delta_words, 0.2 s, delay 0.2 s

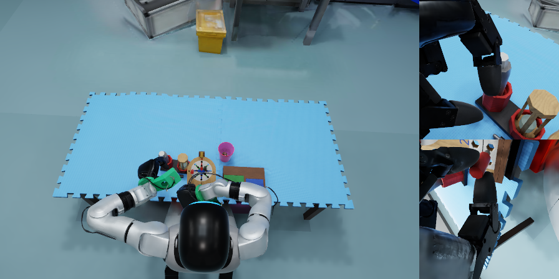R -42 1041 364, 3 78 63, -76 43 -49, 11, tips 8 78 123, 4 98 117, -42 46 51. L -153 963 434, 51 82 25, 12 22 -97, 18, tips -4 -76 127, -5 -101 122, -46 -48 60. Camera 1105, 2 85 52, 100 -2 0

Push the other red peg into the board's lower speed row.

R down 2 away 2 tipaway 0 close 11i500500500 L left 3 away 1 ccw 1 open 6t500499500i500501500
